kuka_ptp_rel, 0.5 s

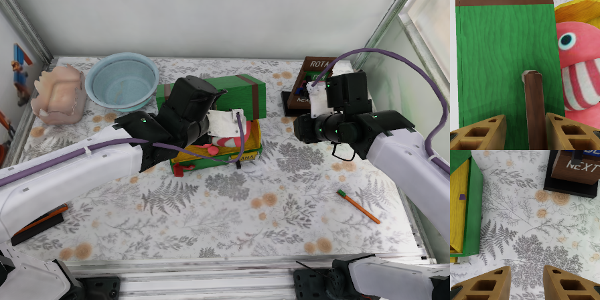R joints 10 78 60 -36 1 -1, 353 -246 167, 57 9 -82, 17 -99 1, 24. L joints -46 95 74 -17 -15 59, 364 -11 206, 70 -38 -61, -67 -5 -74, 29. Camera -5 1 702, 48 -7 -88, -4 -100 6

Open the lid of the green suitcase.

R: GRIP(23.8)
L: PTP_REL {A1 7.57, A2 10.54, A3 19.79, A4 -8.20, A5 5.78, A6 4.21}
L: GRIP(29.0)
